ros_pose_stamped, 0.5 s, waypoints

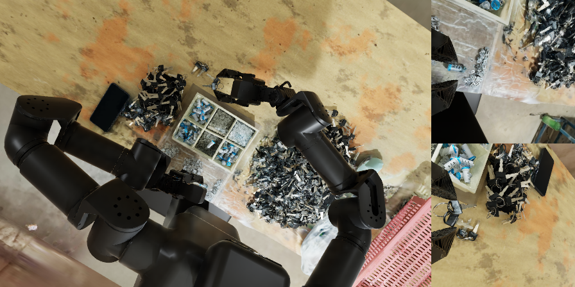R 349 196 77, -24 66 -71, 94 35 1, 40. L 10 61 54, -9 -58 -81, -95 -19 25, 24. Camera 350 209 1069, -17 -11 -98, 52 -85 0
right_pose: {position: {x: 0.3487, y: 0.1961, z: 0.0767}, orientation: {x: -0.527, y: -0.759, z: -0.221, w: 0.313}}
right_gripper: {position: 0.0403}
left_pose: {position: {x: 0.0096, y: 0.0614, z: 0.0536}, orientation: {x: 0.759, y: -0.573, z: 0.145, w: 0.273}}
left_gripper: {position: 0.0241}

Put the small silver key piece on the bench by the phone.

right_pose: {position: {x: 0.3115, y: 0.1724, z: 0.0813}, orientation: {x: -0.540, y: -0.741, z: -0.240, w: 0.319}}
right_gripper: {position: 0.0000}
left_pose: {position: {x: 0.0553, y: 0.0875, z: 0.0705}, orientation: {x: 0.728, y: -0.597, z: 0.190, w: 0.278}}
left_gripper: {position: 0.0576}
